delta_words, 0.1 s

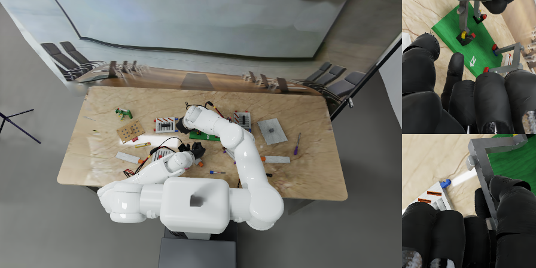R -79 1241 729, 43 78 44, 87 -50 3, 10, tips 14 -134 183, 14 -155 183, -3 -130 114, 11 -124 105, 25 -126 96. L -65 1234 588, -41 54 74, 91 27 31, 24, tips -14 140 200, -13 162 187, -25 138 99, -4 131 97, 12 130 94. Camera 1308, -1 88 47, 100 1 0

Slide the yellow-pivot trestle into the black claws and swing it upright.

R right 3 down 3 tipaway 0 close 10t499500501i500500500 L right 0 open 2t500500500i500500500
